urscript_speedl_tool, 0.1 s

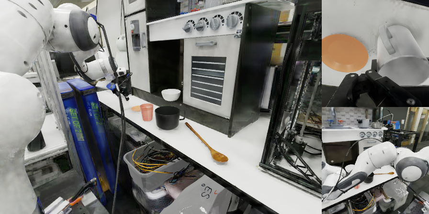R -258 318 1018, 22 93 30, -82 1 57, 72. Camera 384, -1 35 94, 100 3 0

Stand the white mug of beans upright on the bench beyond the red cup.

speedl(in_tool([0.006, 0.004, 0.002, 0.02, -0.01, -0.01]), a=5)
rq_move(0)
